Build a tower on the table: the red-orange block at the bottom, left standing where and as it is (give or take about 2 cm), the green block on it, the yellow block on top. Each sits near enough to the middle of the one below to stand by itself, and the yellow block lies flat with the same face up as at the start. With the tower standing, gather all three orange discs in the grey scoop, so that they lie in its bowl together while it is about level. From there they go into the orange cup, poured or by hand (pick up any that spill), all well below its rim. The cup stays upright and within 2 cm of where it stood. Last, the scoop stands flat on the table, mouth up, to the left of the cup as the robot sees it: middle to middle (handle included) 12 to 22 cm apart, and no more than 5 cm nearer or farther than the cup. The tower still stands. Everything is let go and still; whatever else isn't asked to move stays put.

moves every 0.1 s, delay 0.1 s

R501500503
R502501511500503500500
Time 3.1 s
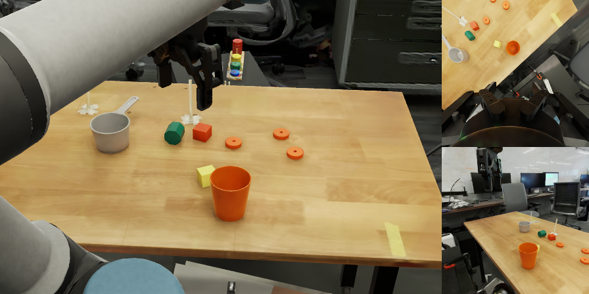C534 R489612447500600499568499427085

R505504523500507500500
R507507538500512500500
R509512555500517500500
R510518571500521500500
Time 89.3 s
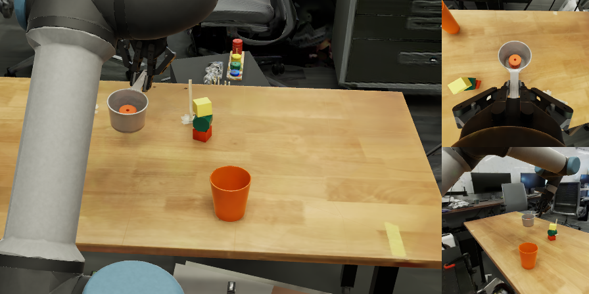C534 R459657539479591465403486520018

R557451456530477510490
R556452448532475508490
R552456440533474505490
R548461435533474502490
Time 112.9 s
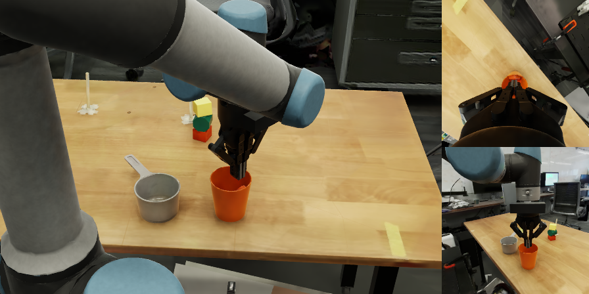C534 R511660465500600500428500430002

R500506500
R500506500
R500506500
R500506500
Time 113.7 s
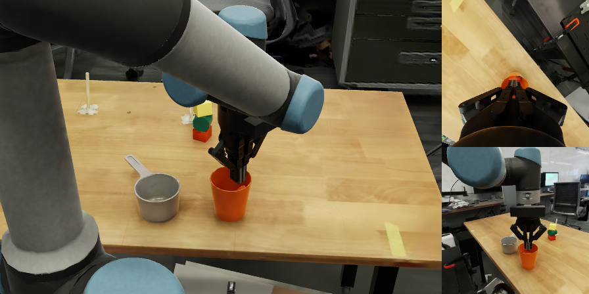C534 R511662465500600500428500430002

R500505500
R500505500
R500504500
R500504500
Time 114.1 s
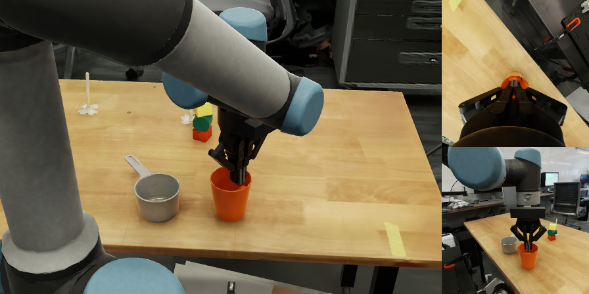C534 R511663465500600500428500430002

R500503500
R500503500
R500502500
hold
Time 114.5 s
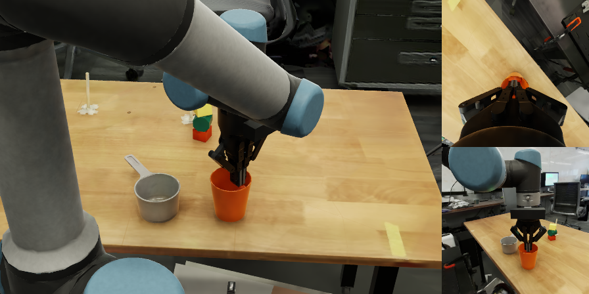C534 R511664465500600500428500430002

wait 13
R500500500
hold
hold
R500501500
hold
hold
R499501500
R498501501
R498501502
R497501502
R496501503
R496502503
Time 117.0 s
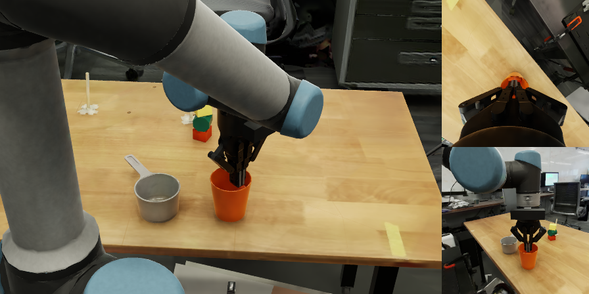C534 R511664465500600500428500430002

R496501504
R497501504
R497501505
R497501505
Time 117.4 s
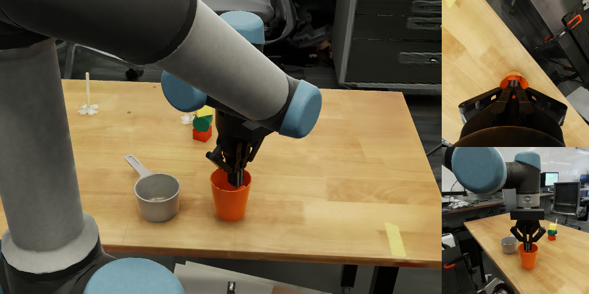C534 R510665465500600499428500431002

R497501505
R497500505
R497501505
R497501505
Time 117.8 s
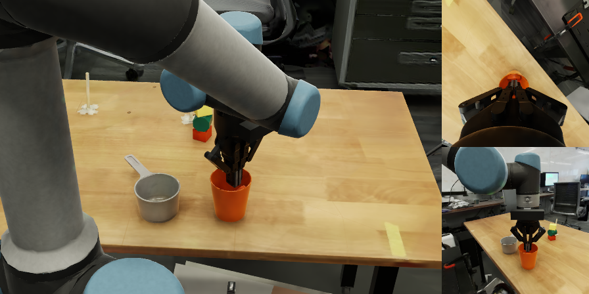C534 R509665466500600499428500431002

R497501505
R497502505
R497502505
R497502506
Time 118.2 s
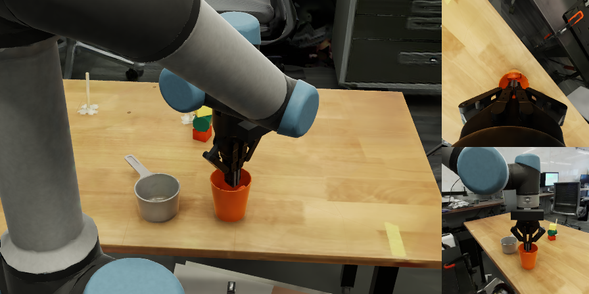C534 R508666466500600499428500431002

R497502506
R497502506
R498501505
R499501504
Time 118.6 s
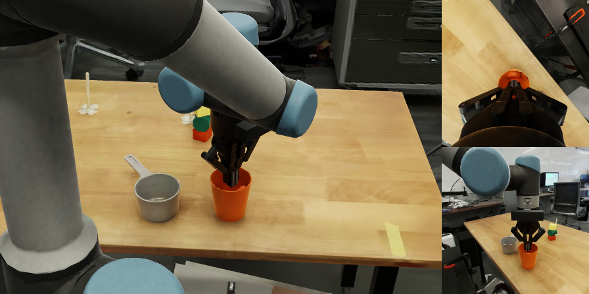C534 R508666467500600499428500431002

R499501503
R499502503
R500500500
R500500500
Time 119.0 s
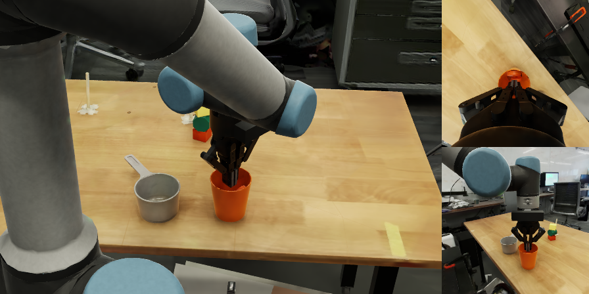C534 R507667468500600499428500430002

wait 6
R500496499
R500492499
R500482499
R500473500
R501455501500500500540
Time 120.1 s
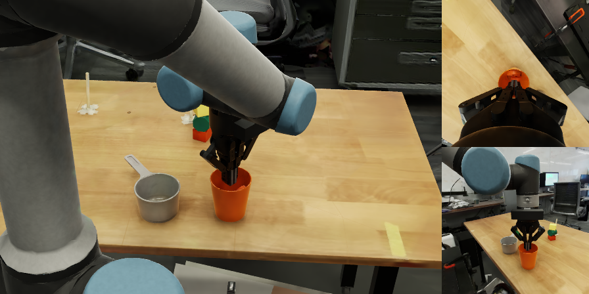C534 R507665468500600499428500430002

R501441501500500500540
R501439501500500500540
R501441501500500500540
R501456500500501500539
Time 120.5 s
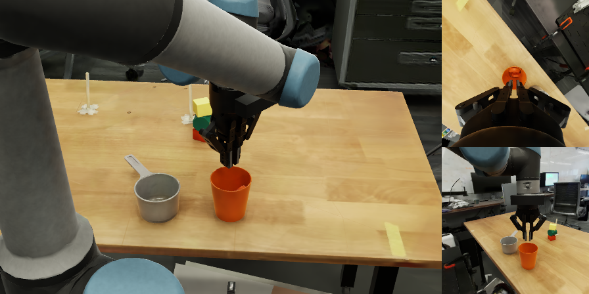C534 R507653468500600499428499430018

R501471500500501500524
R501483500500501500510
R501491500500500500508
R501495501
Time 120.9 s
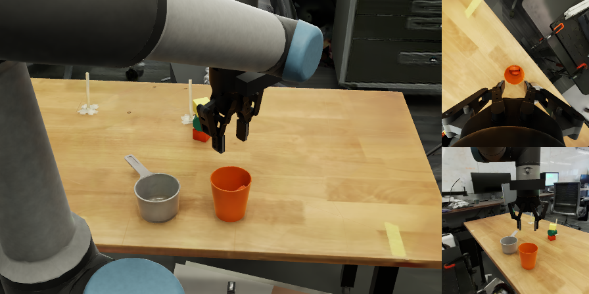C534 R507645468500600499428499430048

R501498501
hold
hold
hold
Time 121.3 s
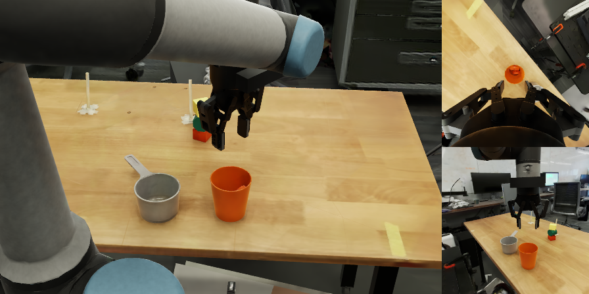C534 R508644468500600499428500430050

hold
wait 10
R500505499500500500460
R501510498500500500460
R503514497500500500460
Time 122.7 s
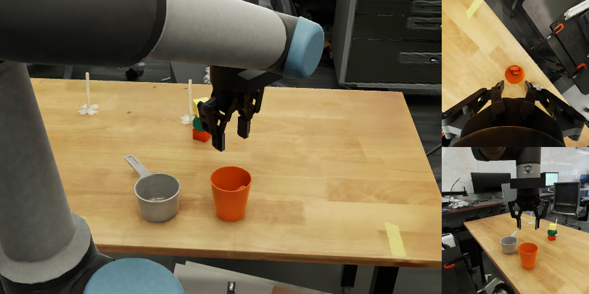C534 R508645468500600499428499430050

R504517496
R506519495500500500460
R507519494500500500475
R507519493500500500489
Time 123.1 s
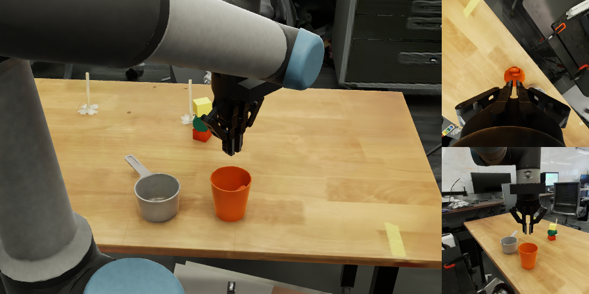C534 R508649467500600499428499430010

R508519493501500500490
R506515495
R505514496
R505513496
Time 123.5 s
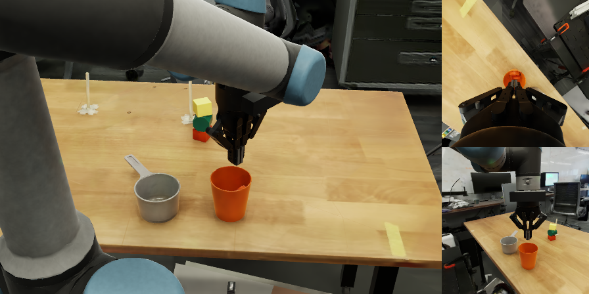C534 R510653465500600499428499430001

R504512497
R504512497
R503512498
R502512499
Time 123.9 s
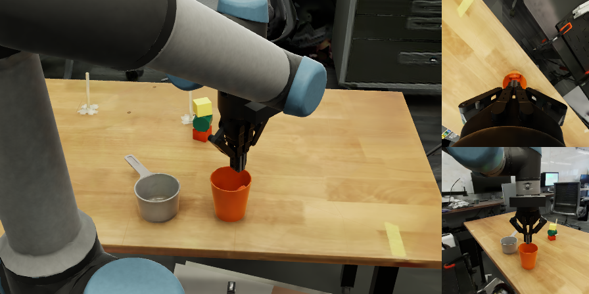C534 R511656464500600500428500430001

R501511499
R501510500
R501509500
R501508500
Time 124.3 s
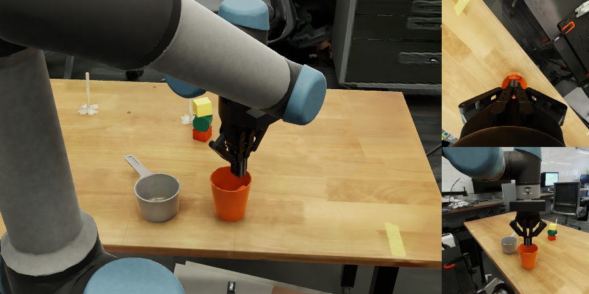C534 R511659464500600500428500430001

R501507500
R500507500
R500506500
R500505501
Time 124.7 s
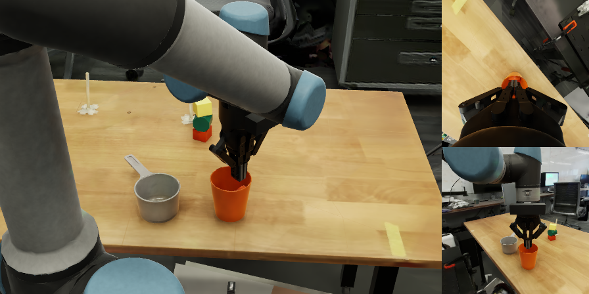C534 R511661464500600500428500430001

R500505501
R500504501
R500504501
R500504500
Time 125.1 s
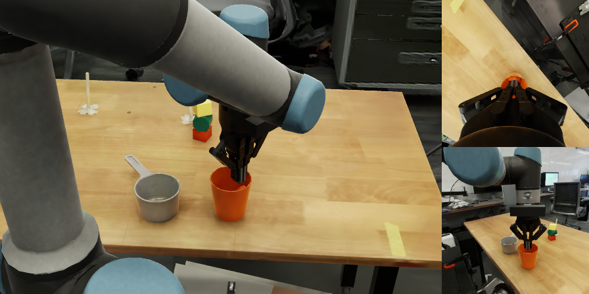C534 R511662464500600500428500430001

R500504500
R500504500
R500504501
R500504501
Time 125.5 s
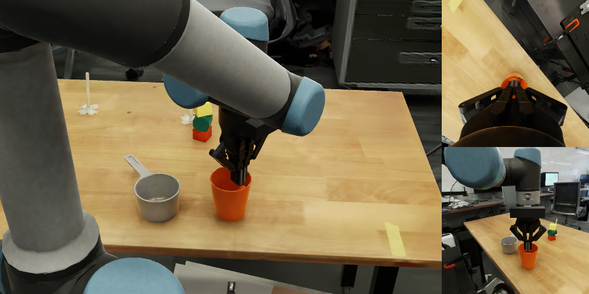C534 R511663464500600500428500430001

R500504501
R500504501
R500503500
R500502500
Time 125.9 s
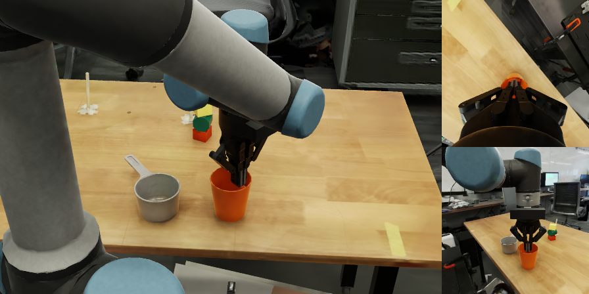C534 R511664464500600500428500430001

hold
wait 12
R500505500
R500505500
R500505500
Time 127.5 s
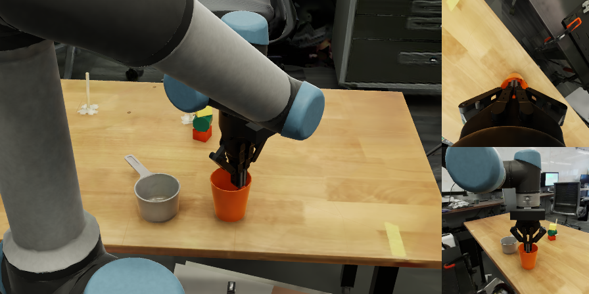C534 R511664464500600500428500430001

R500505500
R500503500
R500503500
R499502499
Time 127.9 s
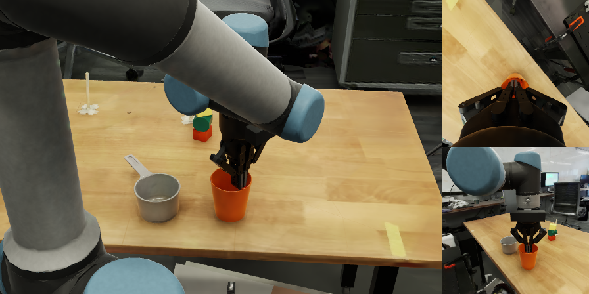C534 R512665464500600500428500430001

R499501499
R499501498
R498500498
R498500498
R498500498
R499500499
R499500499
hold
R499499499
R500500500
hold
R500499500
R500498500
R500497500
R500496500
R500495500
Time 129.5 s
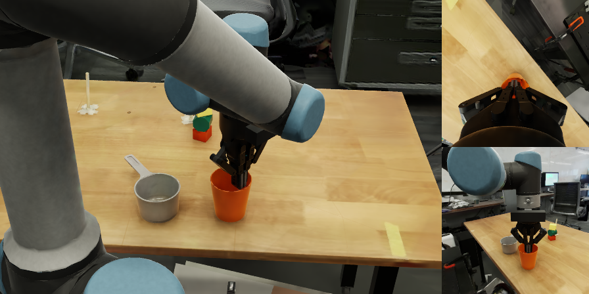C534 R512665464500600500428500430001

R500495500
R501496500
R501496501
R501496501
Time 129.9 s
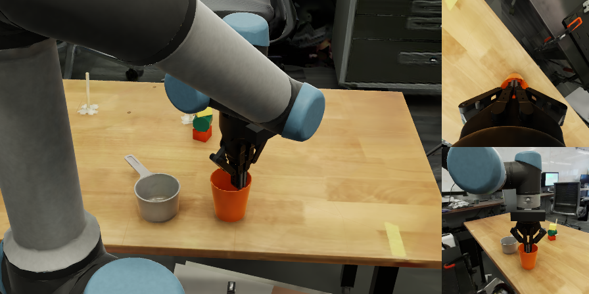C534 R511665464499600500428499430001

R501497501
R501497501
hold
hold
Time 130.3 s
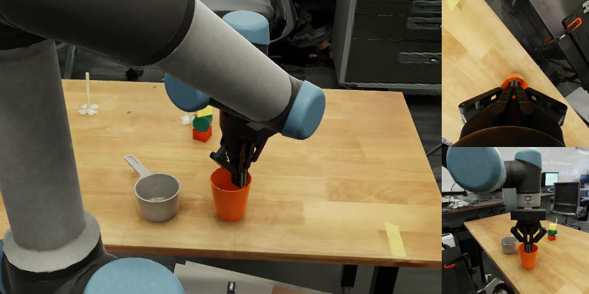C534 R512664464500600500428500430001

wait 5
R500502500
hold
R500502500
R499502499
R499502499
